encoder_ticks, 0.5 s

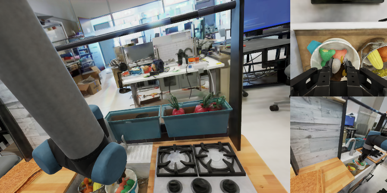R joints -198 17 65 -171 -90 161, 577 -50 169, 0 0 -100, -1 100 0, 22. Camera 246 -323 625, 90 23 -38, 17 -96 -21
-209,2243,2784,97,1025,3878,22

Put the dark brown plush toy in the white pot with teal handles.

-214,2288,2731,103,1025,3836,41
